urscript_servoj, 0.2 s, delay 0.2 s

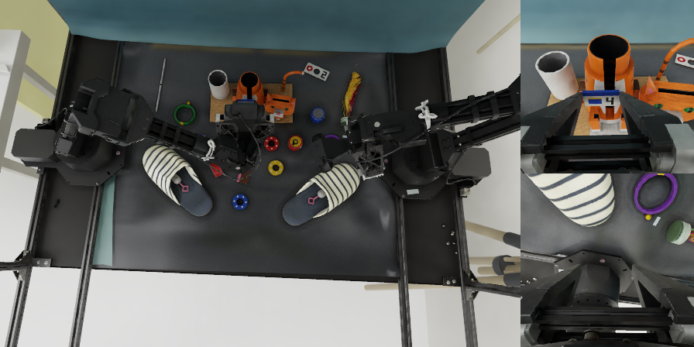R joints 6 -19 42 -2 83 -8, -10 -287 133, 7 -26 -96, 97 26 0, 61. L joints -8 34 3 66 85 -127, 128 24 104, 93 5 -38, 4 -100 -2, 43. Camera -269 -23 943, 23 0 -97, 4 -100 1
servoj([0.1132, -0.3396, 0.7325, -0.0420, 1.4429, -0.1398]) # right
rq_move(17) # right
servoj([-0.1384, 0.5926, 0.0577, 1.1565, 1.4863, -2.2166]) # left
rq_move(86) # left

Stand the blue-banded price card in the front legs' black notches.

rq_move(12) # right
servoj([-0.1467, 0.6241, 0.0389, 1.1723, 1.4878, -2.2400]) # left
rq_move(132) # left
